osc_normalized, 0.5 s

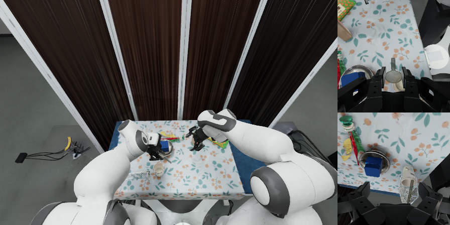R 426 -43 229, -7 61 -79, -97 -22 -9, 85. L 342 127 230, -3 -50 -87, -99 15 -5, 27. Camera -100 64 1124, 66 2 -75, 2 -100 -1

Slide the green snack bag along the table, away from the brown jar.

[0.544, -0.448, -0.074, -0.233, -0.184, 0.427, -1.00, -0.041, 0.187, -0.010, 0.323, -0.064, -0.278, 0.99]
